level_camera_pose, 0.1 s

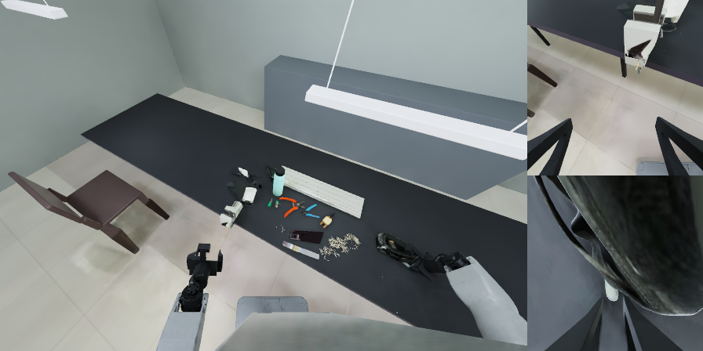R 709 899 130, -9 99 11, 78 -1 63, 20. L -237 780 170, -7 62 78, 99 13 -1, 89. Base. Camera 916, 0 80 60, 100 0 0
R677725282491599511578499563020 L441695292493562578599513499089 B500500500

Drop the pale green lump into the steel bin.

R676725284491599511578499563021
